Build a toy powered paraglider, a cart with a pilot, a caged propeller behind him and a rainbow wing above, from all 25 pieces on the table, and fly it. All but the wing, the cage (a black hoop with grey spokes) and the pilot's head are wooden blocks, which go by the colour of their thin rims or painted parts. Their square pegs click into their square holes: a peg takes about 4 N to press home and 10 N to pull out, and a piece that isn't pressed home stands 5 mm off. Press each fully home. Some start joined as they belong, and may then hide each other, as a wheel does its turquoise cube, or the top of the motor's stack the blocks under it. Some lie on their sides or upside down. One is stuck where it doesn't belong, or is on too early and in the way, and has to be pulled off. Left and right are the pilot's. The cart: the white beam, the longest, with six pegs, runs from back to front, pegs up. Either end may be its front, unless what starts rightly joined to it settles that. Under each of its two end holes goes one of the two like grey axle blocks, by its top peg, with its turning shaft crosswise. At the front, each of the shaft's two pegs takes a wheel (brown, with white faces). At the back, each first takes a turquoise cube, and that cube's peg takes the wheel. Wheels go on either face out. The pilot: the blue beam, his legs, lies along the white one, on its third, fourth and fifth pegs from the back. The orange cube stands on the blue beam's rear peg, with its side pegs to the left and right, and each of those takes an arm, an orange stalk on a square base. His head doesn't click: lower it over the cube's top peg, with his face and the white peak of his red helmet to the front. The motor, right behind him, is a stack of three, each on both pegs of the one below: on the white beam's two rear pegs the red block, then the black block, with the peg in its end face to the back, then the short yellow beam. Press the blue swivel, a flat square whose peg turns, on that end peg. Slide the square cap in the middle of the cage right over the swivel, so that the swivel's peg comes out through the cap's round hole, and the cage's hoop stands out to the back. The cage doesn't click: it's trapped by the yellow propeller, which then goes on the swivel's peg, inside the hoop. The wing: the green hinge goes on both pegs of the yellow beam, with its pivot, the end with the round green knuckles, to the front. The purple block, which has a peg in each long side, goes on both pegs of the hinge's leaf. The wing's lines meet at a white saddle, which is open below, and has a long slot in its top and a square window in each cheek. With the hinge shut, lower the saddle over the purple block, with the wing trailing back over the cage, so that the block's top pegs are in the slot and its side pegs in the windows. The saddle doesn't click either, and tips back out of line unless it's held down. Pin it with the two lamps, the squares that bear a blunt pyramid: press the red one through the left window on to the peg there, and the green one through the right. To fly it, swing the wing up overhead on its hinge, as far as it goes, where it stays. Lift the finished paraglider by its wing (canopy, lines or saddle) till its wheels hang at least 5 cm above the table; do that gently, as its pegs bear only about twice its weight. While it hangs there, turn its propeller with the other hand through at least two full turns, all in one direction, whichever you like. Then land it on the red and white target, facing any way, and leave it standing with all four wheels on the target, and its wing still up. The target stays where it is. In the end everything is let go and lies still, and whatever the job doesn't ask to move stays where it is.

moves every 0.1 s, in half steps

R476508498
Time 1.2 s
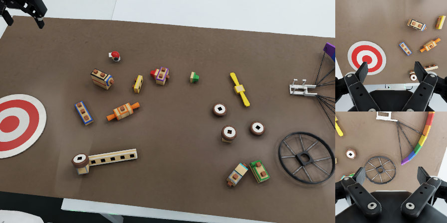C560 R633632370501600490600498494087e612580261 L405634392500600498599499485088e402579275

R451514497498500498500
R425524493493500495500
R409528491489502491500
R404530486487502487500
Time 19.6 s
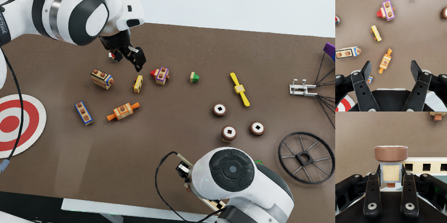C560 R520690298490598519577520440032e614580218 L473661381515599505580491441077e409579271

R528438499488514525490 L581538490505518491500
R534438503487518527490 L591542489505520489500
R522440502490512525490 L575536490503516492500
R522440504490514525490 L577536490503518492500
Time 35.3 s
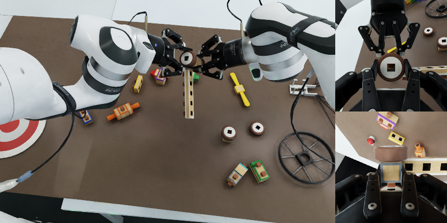C560 R522667388421556523500538407032e596583267 L520657384580556523497542409052e414580276

hold
hold
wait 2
R494498497500500504490
R489494495499500506490
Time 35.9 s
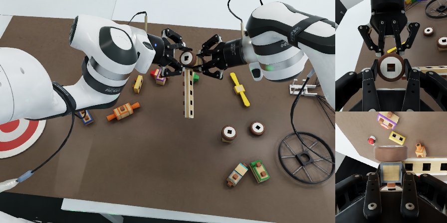C560 R522666388420556523499538407032e596583267 L520657384580556523497542409052e414580276

R491496495
R495498492
R497500494
R499500494
R499500494
R499500494
R499498494
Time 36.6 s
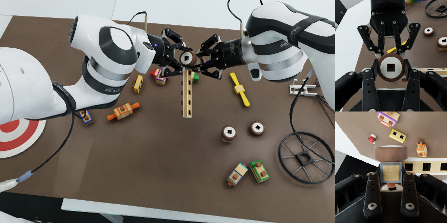C560 R521666388420555523499537407032e596583267 L520657384580556523497542409052e414580276

R499498494
R499498494
R500498496
R500498496
R500498496
R500498496
R500496496
R500496496
R500496496
R500496496
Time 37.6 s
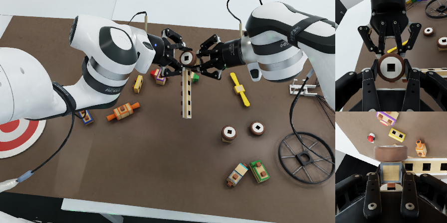C560 R520666388419554522499537407032e596583267 L520657384580556523497542409052e414580276

R502496496
R502496498
R502498498
hold
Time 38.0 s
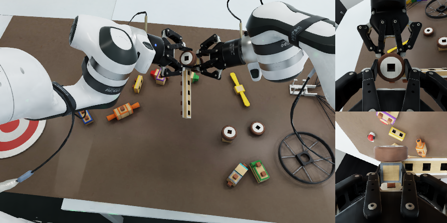C560 R520665387419554522499538407032e596582267 L520657384580556523497542409052e414580276

hold
R502500500
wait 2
R500500500
hold
R500500500
hold
R500498500
R500496500
R498494498
R498494498
R498492498
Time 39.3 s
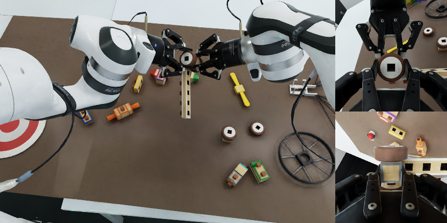C560 R520664387419554523499538407032e597582266 L520657384580556523497541409052e414580276

R498494498
R498494498
R498494498
R498494498
R498494498
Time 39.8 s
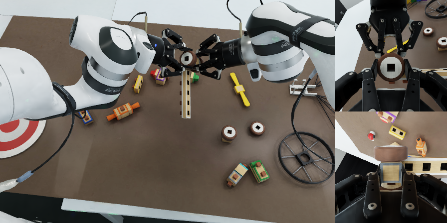C560 R520664387419554523499538407032e597582266 L520657384580556523497541409052e414580276

R498494498
R498496498
R498496498
hold
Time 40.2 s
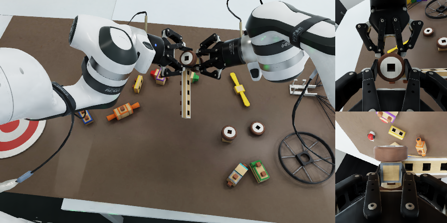C560 R520664387419554523499537407032e597582266 L520657384580556523497542409052e414580275

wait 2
R492490497 L500506502
R485482495 L502512502
R481474492500498502490 L504516502
R475466490 L504520504498500502490
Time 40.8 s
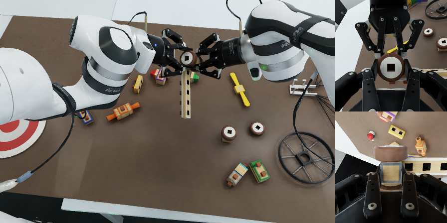C560 R519663386420555523499537407032e597582265 L520656384580555523497541409052e414580275

R471462491502498504490 L506526503
R467456489501496506490 L507530505
R467456489501496508490 L506530503
R467456487501496508490 L506530503
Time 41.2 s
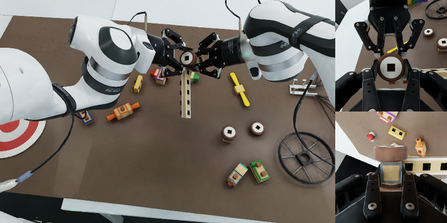C560 R519662386420556523500538407032e598582265 L520656384580555523498541409052e414580275

R467456487501496508490 L506530503
R467456487501496510490 L506530503
R467456487501496510490 L506530503
R467456487501496510490 L506530503
R473466491501498508490 L504520504
R479474494501498508490 L500510502
R483480496501498508490 L498504502
R483482496501498508490 L498504502
R488488497501498506490 L498504502
R490494499499498506490 L498506502
R494500501499498506490 L498506502
R496504500 L498506502
R500508502 L498506502
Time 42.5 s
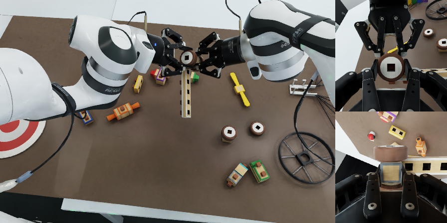C560 R519662386420556523500538407032e598582265 L520656384580555523498541409052e414580275

R500510502 L498506502
R500508504 L498506502
R500508504 L498504502
R501506506 L498504504
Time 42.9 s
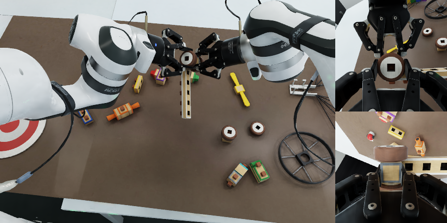C560 R519662386420556523500537407032e598582265 L520656383580556522496541409052e414580275

R501506506 L500504504
R501506506 L500502504
R501506508 L499502506
R501506508 L499502506
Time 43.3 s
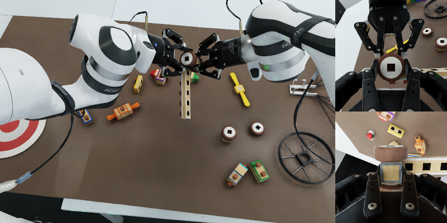C560 R519662385419554522499536407032e598582265 L520656383579557522496541409052e414580275

R501504508 L499502506
R501504508 L499502506
R503504508 L499502506
R503504508 L499500506
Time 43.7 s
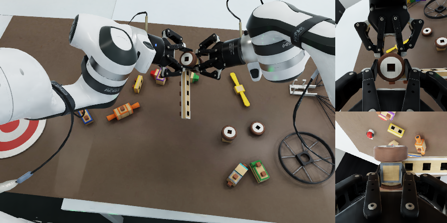C560 R519663386419554522499537407032e597582266 L520657383579557522496540409052e414580275

R503502508 L501500506
R503500506 L500498504
R503500506 L500498504
R502500504
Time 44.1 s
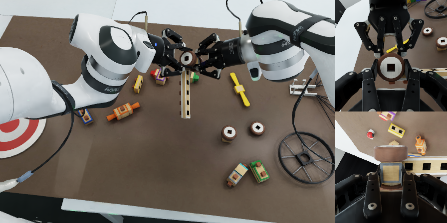C560 R519663386419554522500537407032e597582266 L520657384579557522497540409052e414580276

R502502504
R502502502
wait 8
L500500498502500498517
L500500498502500498517
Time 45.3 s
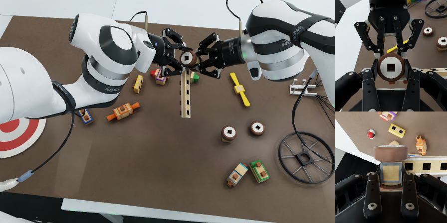C560 R519663386419554522500537407032e597582266 L520657384579557522497541409054e414580276

L500500498502500498517
L502498496500500498513
R493502495 L507496491
R487500491 L509496491
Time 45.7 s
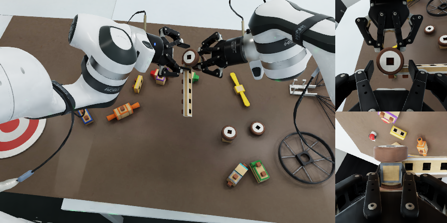C560 R521663388419554523498537407032e597582266 L519657385579557524497542409069e414580276

R487500491 L509496491
R487500491 L507496491
R491500493 L507498491
R496500496 L505498491
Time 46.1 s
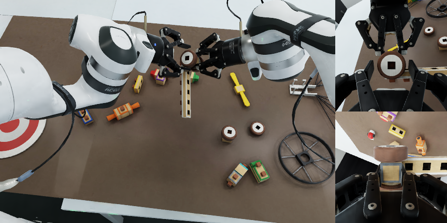C560 R519663387419554522500537407032e597582266 L520657384579556523497541409069e414580276

L503498494
L483484492
L463470488
L434460483496498502500
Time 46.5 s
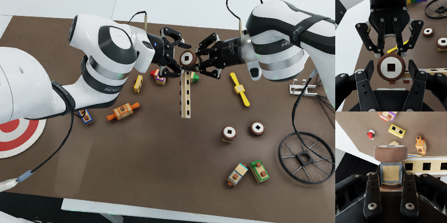C560 R519663386419554522500537407032e597582266 L519656384580556522497541409069e414580275

L407454479493496507500
L409464477491494509500
R496510498497502492490 L401486478483490514500
R487520495495502486490 L398510482478486518500
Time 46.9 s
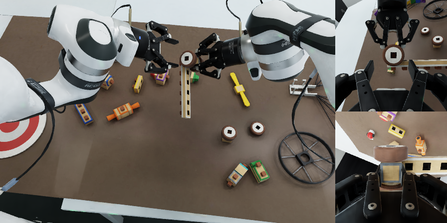C560 R519663386419554522500537407032e597582266 L510650383579557522498538408069e410579268

R483528494494504482490 L396524486476486521500
R475534494490506477490 L395536494474484521500
R471538495487506471490 L395544498472482521500
R472538497487508469490 L400548500472480521500
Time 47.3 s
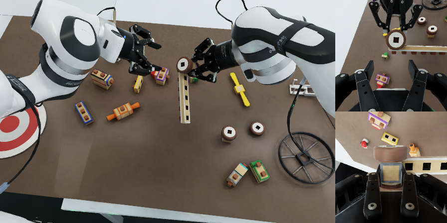C560 R517668384426564520503533406032e595582266 L496656383572566519502526403069e408578265

R470536503487508469490 L402554502474478523500
R470538505489508469490 L404556502474478523500
R473538507489508469490 L406556503474478523500
R473540509489510467490 L408560505474478523500
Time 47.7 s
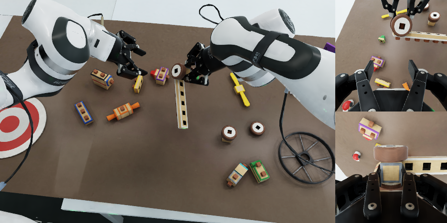C560 R513674382438576516506526404032e591584267 L484664384564575517510514402069e408578266

R473540509489510467490 L408564509474478525500
R475538509491510469490 L413566513476478524500
R475542509490510465490 L415570517476476524500
R475546509488510463490 L416574521476476524500
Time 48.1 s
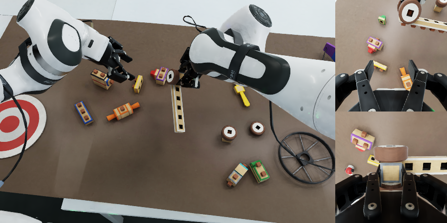C560 R510680381452586514506519402032e586586269 L473672385555582515519505402069e408578267

R479538508489508469490 L430564519480480520500
R479544508488510465490 L440556518483484516500
R481550508488510459490 L445550518487486513500
R481556508485512453490 L459536514491490511500
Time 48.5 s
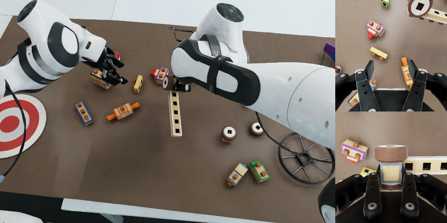C560 R507687380468594509506512401032e579590272 L466680387550586512525499403069e408579271

R477560508485512451490 L469522511495492511500
R479564512487512449490 L477512510497494508500
R483566516489512449490 L481508510497494508500
R490550519494510460490 L481506510499494508500
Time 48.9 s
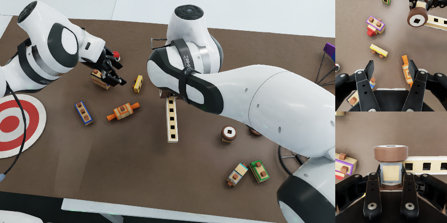C560 R504696378490600502504502400032e568598276 L465682387549586512526498403069e408579272

R492544521497510466490 L481506510499494508500
R498536518497508470490 L485506510499496506500
R503530514497508472490 L489504509
R503522514500506478490 L495502507
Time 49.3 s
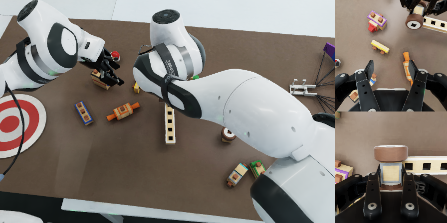C560 R503702379502600499501499400032e562605280 L462682387547588512528498404069e408579272

R503518514500506484490 L499500506
R503516512501504488490 L503500506
R505516510501504490490 L502500504
R507516507501504492490
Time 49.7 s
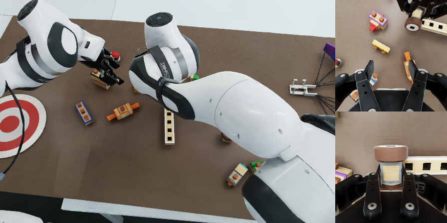C560 R503705379506600499501499400032e559608281 L462682388546588512528498404069e408579273

R507518507501504494490
R507516507503504494490
R505510508503504494490
R505506510504504496490
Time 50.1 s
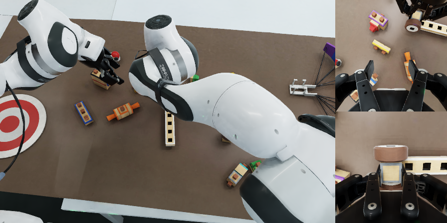C560 R503707379507600498501498400032e559609281 L462682388546588512528498404069e408579273

R503504510504504496490
R503502510504504496490
R503502510504504496490
R503502510
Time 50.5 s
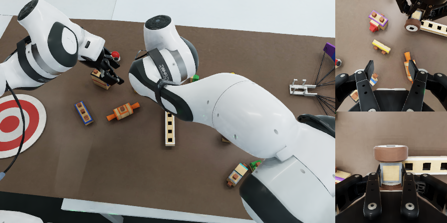C560 R503707379508600499500499400032e559609281 L462682388546588512528498404069e408579273

R501502508
R501502506
hold
hold
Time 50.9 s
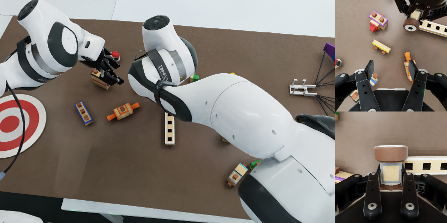C560 R503707380509600500499500400032e558610282 L462682388546588512528498404069e408579273

hold
hold
hold
R500500500500500500526
R500500498500500500526
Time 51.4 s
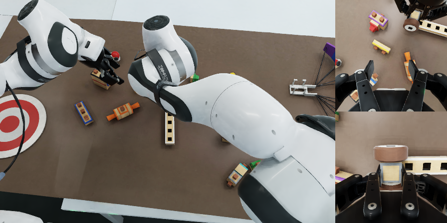C560 R503707380509600500499500400036e558610282 L462682388546588512528498404069e408579273

R500500498500500500526
R500500498500500500518
R500500498500500500506
hold
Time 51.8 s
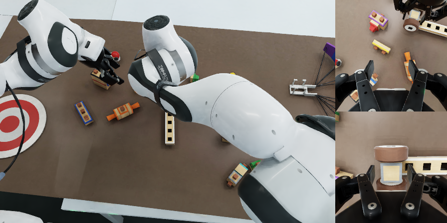C560 R503707381509600500499500400058e558610282 L462682388546588512528498404069e408579273

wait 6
R500474500
R498448500
R501414494498498502500
R508388483496496502500
R530394459490488505500
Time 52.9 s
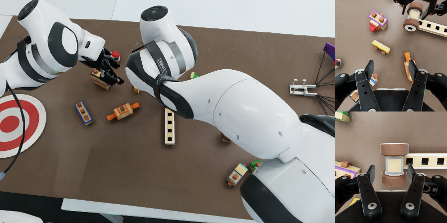C560 R503698382509600501500501400058e560608281 L462682388546588512528498404069e408579273

R548410439487482509500
R563432423485476512500
R575456410483472514500
R580470399483470516500
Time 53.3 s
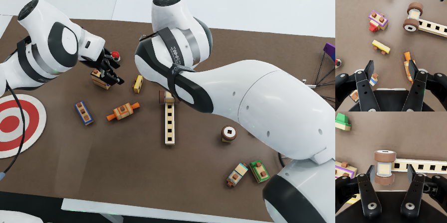C560 R510688376506600497508497400058e567599277 L462682388546588512528498404069e408579273

R580478395484468518500
R560484414489474515500
R560488414490474517500
R559490412492472517500
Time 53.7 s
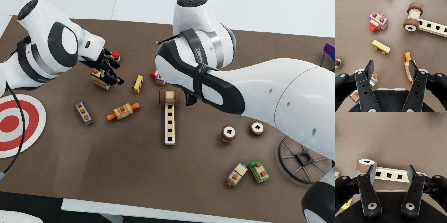C560 R518686367502600493517492402058e575591271 L462682388546588512528498404069e408579273

R567492407490468519500
R554490422492474517500
R556490420492474519500
R560490418494474519500
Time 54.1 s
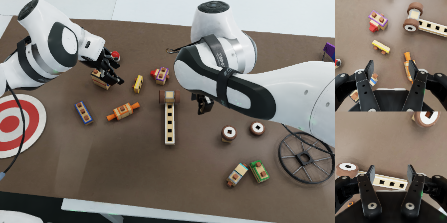C560 R527686357498599488529489405058e586585266 L462682388546588512528498404069e408579273

R567494411494470521500
R555492424496476519500
R556492420494476521500
R558494418494474523500
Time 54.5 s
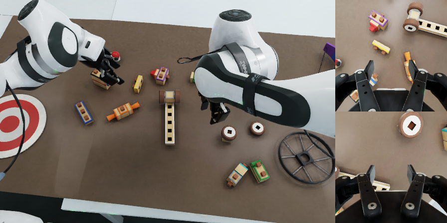C560 R535686349494598484540488409058e595581261 L462682388546588512528498404069e408579273

R566498413494472523500
R555496428496476520500
R557496426498476522500
R558498422498474524500
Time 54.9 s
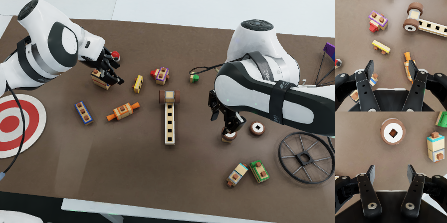C560 R543688340490597480549487414058e605579257 L462682388546588512528498404069e408579273

R566502415498472524500
R553500428498478522500
R553502426498478524500
R553506424498476524500
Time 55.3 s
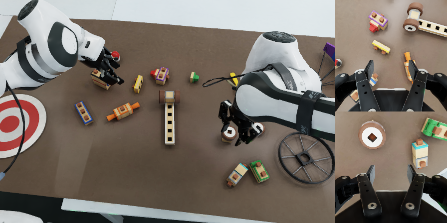C560 R550690332486596476557488419058e614578252 L462682388546588512528498404069e408579273

R560514420499474526500
R548508433500478522500
R540514438502482524500
R530516443504482522500
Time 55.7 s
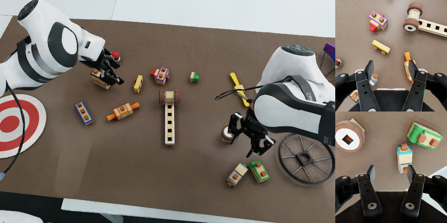C560 R558694323481594472566491426058e622578248 L462682388546588512528498404069e408579273

R527518447504484522500e552508457
R523518451502486520500e546508459
R520512460502488518500
R511502469504490516500
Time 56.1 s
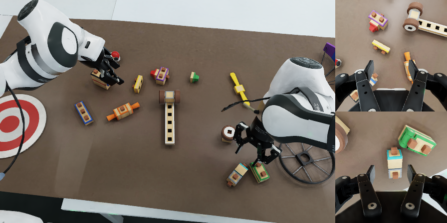C560 R562699318479593470571493430058e625579246 L462682388546588512528498404069e408579273

R502500476503494514500
R498500480503496514500
R496502482503496514500
R496504484503496514500
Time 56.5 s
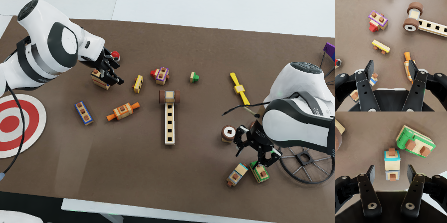C560 R563701317479593470572494431058e625579246 L462682388546588512528498404069e408579273

R496506484503496514500
R494506484503498512500
R495502486501498512500
R493498487501498512500
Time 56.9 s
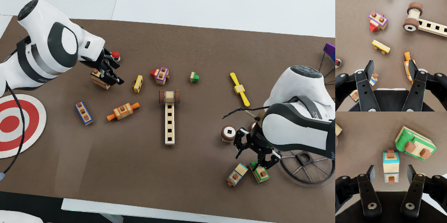C560 R563703316479593471572494431058e625579246 L462682388546588512528498404069e408579273

R493494491501498512500
R493492491501498512500
R493492491501498512500
R493492491501498512500
R493492491501500512500
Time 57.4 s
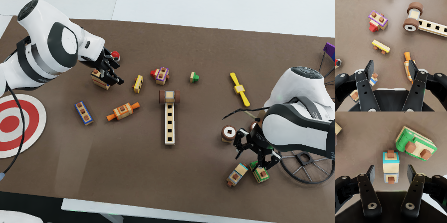C560 R563703316478593471573496432058e626579245 L462682388546588512528498404069e408579273

R493490493501500510500
R497490492501500508500
R498492496
R500494498
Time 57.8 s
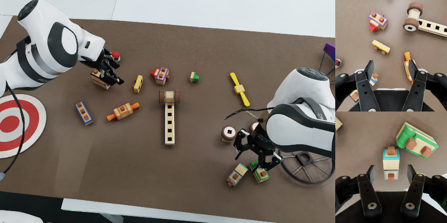C560 R562702315474592471573499432058e628579244 L462682388546588512528498404069e408579273

hold
hold
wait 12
R498516500
R498528498500500496500
